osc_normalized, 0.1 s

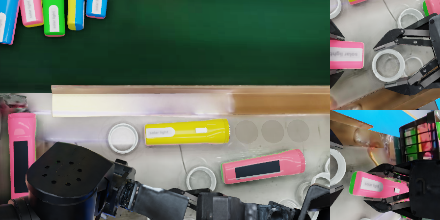R 146 54 37, 5 84 -54, 99 -9 -5, 55. L 193 128 46, -3 -27 -96, -93 37 -7, 41. Camera 157 205 868, 21 -19 -96, -5 -98 19

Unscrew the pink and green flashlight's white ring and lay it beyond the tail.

[-0.002, 0.001, -0.018, -0.011, -0.015, 0.013, 0.74, -0.006, 0.006, -0.018, 0.021, -0.005, -0.022, 1.00]
